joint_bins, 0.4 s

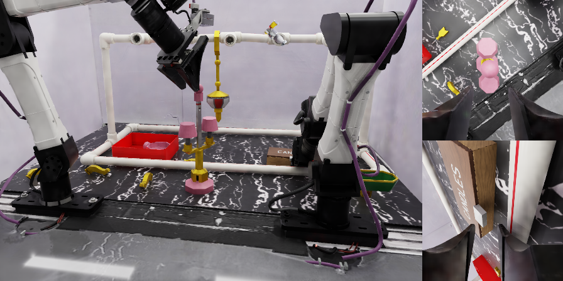R joints 6 75 12 22 8 97, 305 -265 41, 77 -7 -64, -63 5 -77, 31. L joints -75 77 86 -60 -23 -30, 129 13 281, 53 -46 -71, -61 -79 6, 48. Camera -589 -155 383, 94 15 -31, 16 -99 0

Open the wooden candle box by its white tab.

128 142 134 133 128 128 86 128 128 128 128 128 128 134
